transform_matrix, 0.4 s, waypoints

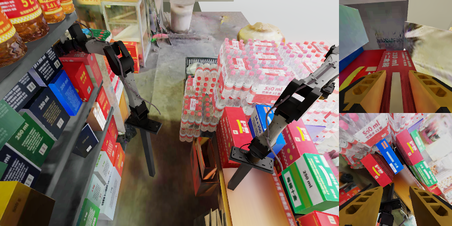R 269 -459 682, 30 -7 -95, -27 -96 -2, 51. L 56 847 751, -34 93 -17, 94 34 -2, 44. Camera -547 -77 1250, 61 24 -75, 37 -93 0
right matrix: 0.913 -0.273 0.304 0.269 -0.265 -0.962 -0.067 -0.459 0.310 -0.020 -0.950 0.682; gripper: 0.051
left matrix: -0.040 0.940 -0.339 0.056 0.168 0.340 0.925 0.847 0.985 -0.019 -0.171 0.751; gripper: 0.044

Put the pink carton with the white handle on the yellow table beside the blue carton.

right matrix: 0.909 -0.270 0.318 0.269 -0.255 -0.963 -0.088 -0.461 0.330 -0.001 -0.944 0.690; gripper: 0.050
left matrix: -0.031 0.944 -0.327 0.055 0.215 0.326 0.920 0.859 0.976 -0.042 -0.213 0.730; gripper: 0.043
